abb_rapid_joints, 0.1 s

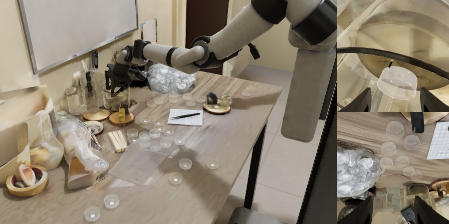R joints -99 75 -114 -129 -80 -20 -24, 312 -171 184, 48 15 -86, -30 96 0, 38. L joints -37 -10 -15 -49 -98 -7 -65, 667 56 67, 42 14 -90, -79 54 -28, 45. Camera -43 956 611, 40 -77 -49, -89 -46 0
T_ROB_R: MoveAbsJ [-98.8,74.7,-114.1,-128.6,-79.6,-19.5,-24.1], vmax, fine, tool0;
T_ROB_R: g_MoveTo 37.9;
T_ROB_L: MoveAbsJ [-36.8,-10.5,-14.7,-49.4,-98.3,-7.0,-65.0], vmax, fine, tool0;
T_ROB_L: g_MoveTo 44.8;

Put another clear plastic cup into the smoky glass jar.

T_ROB_R: g_MoveTo 39.4;
T_ROB_L: MoveAbsJ [-36.8,-10.3,-15.0,-49.7,-98.4,-7.2,-64.6], vmax, fine, tool0;
T_ROB_L: g_MoveTo 44.9;
